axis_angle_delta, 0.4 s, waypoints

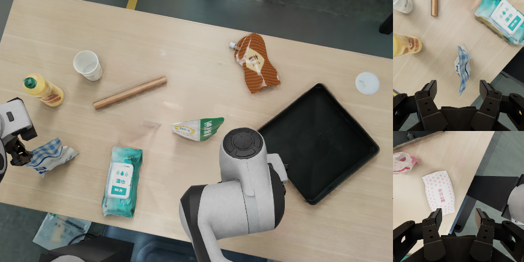R 293 -149 278, -28 -16 -95, -85 -42 33, 51. L 328 413 271, 2 -1 -100, -78 -62 -1, 66. Camera 258 -43 1300, 18 4 -98, 22 -98 0

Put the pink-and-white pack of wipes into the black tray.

right position: -0.2 4.5 -7.2; rotation: -0.26 0.49 0.83 14.1; gripper: 3.8
left position: -1.1 0.0 0.3; rotation: 0.29 0.92 0.25 1.8; gripper: 6.6
